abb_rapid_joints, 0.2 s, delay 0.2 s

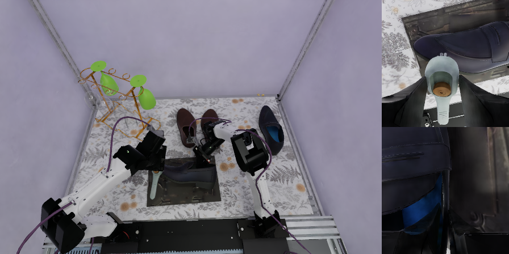R joints 24 133 92 -64 -58 -42, 266 -44 41, -47 71 -52, 61 -17 -78, 9. L joints -39 76 66 -52 -10 -27, 238 130 167, 48 -15 -86, -18 -98 7, 42. Camera -123 -7 973, 56 -1 -83, -2 -100 0
T_ROB_R: MoveAbsJ [24.0,132.9,92.0,-64.5,-57.9,-42.4], vmax, fine, tool0;
T_ROB_R: g_MoveTo 8.9;
T_ROB_L: MoveAbsJ [-39.2,75.6,66.4,-51.9,-9.8,-27.1], vmax, fine, tool0;
T_ROB_L: g_MoveTo 42.4;

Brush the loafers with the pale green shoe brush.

T_ROB_R: MoveAbsJ [24.3,132.9,92.0,-65.5,-55.5,-42.4], vmax, fine, tool0;
T_ROB_R: g_MoveTo 0.0;
T_ROB_L: MoveAbsJ [-55.1,76.9,66.5,-53.0,-20.7,-44.8], vmax, fine, tool0;
T_ROB_L: g_MoveTo 0.0;
